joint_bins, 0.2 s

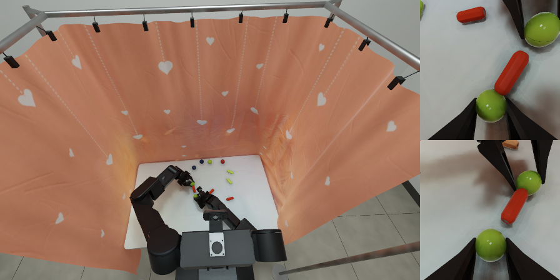R joints -11 4 43 -93 -19 3 46, 371 110 26, 47 66 -59, 74 -66 -15, 33. L joints 58 -31 -75 65 -37 -56 48, 471 144 28, -15 -62 -77, -72 61 -34, 33. Camera -117 26 1252, 63 -2 -78, -3 -100 -1

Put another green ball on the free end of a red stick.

126 128 128 131 127 129 126 59 128 128 128 128 128 128 128 66
